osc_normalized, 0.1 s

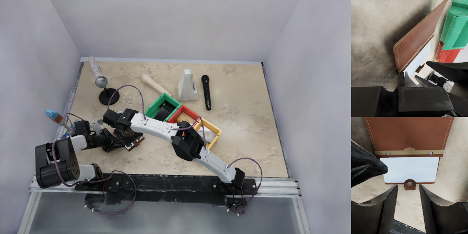R 198 169 34, 18 17 -97, 71 -70 1, 41. L 191 226 13, 42 -65 -64, 40 -50 77, 0. Camera -164 -41 950, 48 1 -88, 2 -100 1

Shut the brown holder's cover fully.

[0.002, -0.001, 0.000, 0.000, 0.000, 0.000, 0.04, 0.000, 0.000, -0.003, 0.000, 0.000, 0.000, 1.00]
